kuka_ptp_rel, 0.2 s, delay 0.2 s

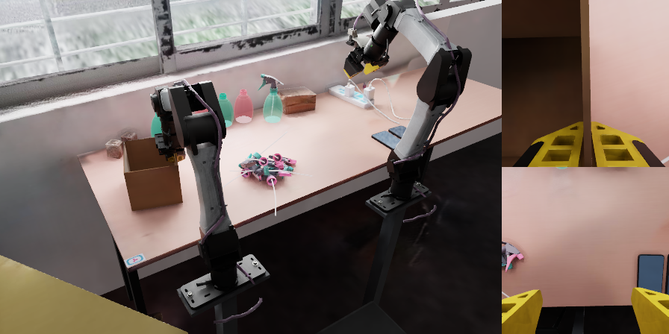R joints -12 78 99 -83 -6 -10, 280 -355 304, 48 0 -88, -1 -100 0, 71. L joints -8 107 86 -50 3 9, 417 246 105, 30 -9 -95, -29 -96 0, 3. Camera -559 590 739, 71 -45 -55, -54 -84 0

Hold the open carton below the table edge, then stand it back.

R: GRIP(69.9)
L: PTP_REL {A1 -0.66, A2 -0.74, A3 5.65, A4 -6.71, A5 0.06, A6 -0.10}
L: GRIP(0.0)
